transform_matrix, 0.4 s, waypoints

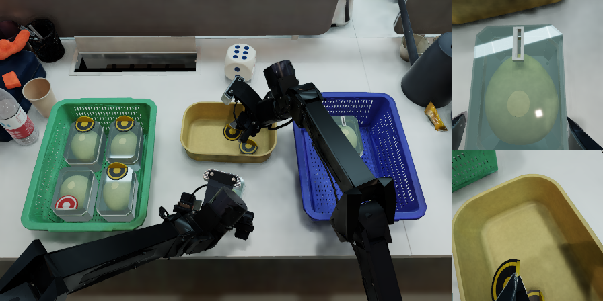R 531 -5 101, 21 66 -73, 90 -42 -13, 2. L 322 29 65, 59 -13 -80, -26 -96 -4, 88. Camera -1 4 872, 51 1 -86, 2 -100 0
right matrix: 0.390 0.897 0.206 0.531 0.625 -0.422 0.657 -0.005 0.676 -0.127 -0.726 0.101; gripper: 0.002
left matrix: 0.765 -0.262 0.589 0.322 -0.232 -0.964 -0.128 0.029 0.601 -0.039 -0.798 0.065; gripper: 0.088

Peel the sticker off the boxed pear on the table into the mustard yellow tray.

right matrix: 0.418 0.872 0.255 0.558 0.641 -0.482 0.598 0.001 0.644 -0.087 -0.760 0.046; gripper: 0.000
left matrix: 0.796 -0.212 0.567 0.311 -0.179 -0.977 -0.114 0.063 0.578 -0.011 -0.816 0.126
